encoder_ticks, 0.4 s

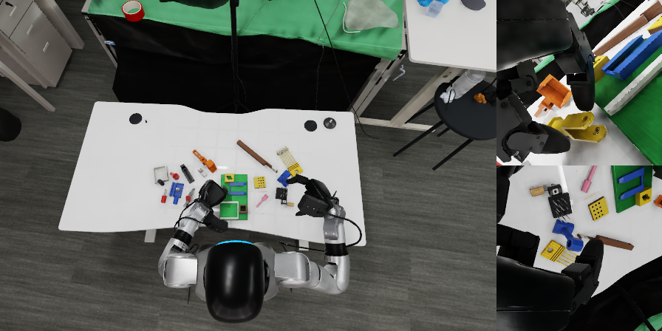R joints 15 -49 -19 -23 7 10 35, 223 -183 180, -10 71 -70, 97 23 9, 93, tips -4 30 134, -7 141 128, -42 45 65. L joints -4 23 -27 5 99 -9 6, 283 106 20, 42 30 -86, -58 82 0, 32, tips 14 -65 127, 12 -105 132, -36 -43 60. Camera -3 -33 1091, 36 0 -93, -2 -100 0
2217,1493,1837,1787,2132,2163,2450,93,-4,30,134,-7,141,128,-42,45,65,2004,2308,1746,2109,3170,1948,2111,32,14,-65,127,12,-105,132,-36,-43,60

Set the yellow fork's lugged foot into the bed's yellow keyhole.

2217,1492,1837,1787,2132,2163,2450,97,-4,30,134,-7,140,128,-42,45,65,1982,2323,1713,2161,3153,1983,2142,0,16,-74,124,14,-95,130,-36,-43,60
